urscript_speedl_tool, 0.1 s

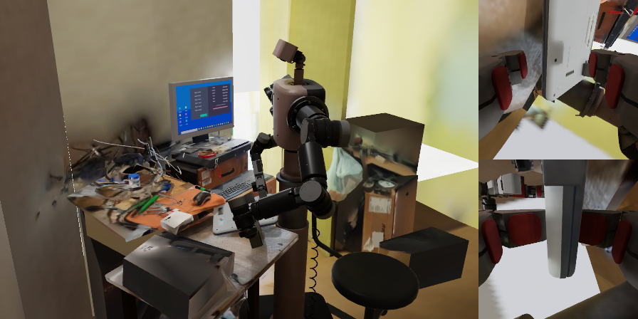R 115 838 1691, 8 27 -96, 25 93 28, 0. L 69 843 1566, 10 41 91, -26 -87 42, 97. Camera 919, 0 34 94, 100 0 0

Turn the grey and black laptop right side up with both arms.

speedl(in_tool([0.005, 0.001, -0.001, 0.00, 0.00, 0.00]), a=5) # right
rq_move(255) # right
speedl(in_tool([-0.001, 0.009, 0.036, 0.00, 0.00, 0.00]), a=5) # left
rq_move(20) # left
